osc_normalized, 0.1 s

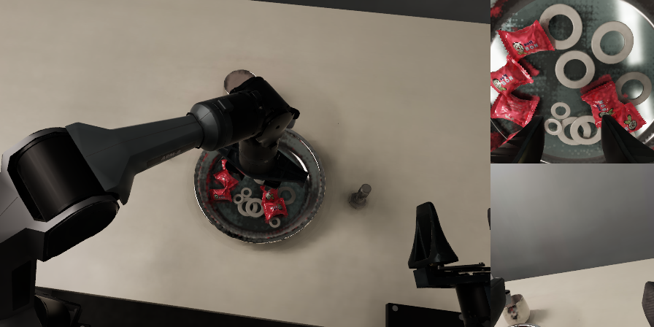R 180 -257 249, 98 20 4, 21 -93 -31, 100. L 278 0 57, -1 1 -100, -29 -96 -1, 42. Camera -13 -19 741, 42 6 -91, 13 -99 0

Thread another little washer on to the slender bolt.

[0.000, 0.000, 0.000, 0.000, 0.000, 0.000, -1.00, -0.008, 0.011, 0.001, -0.005, 0.000, 0.032, 0.49]
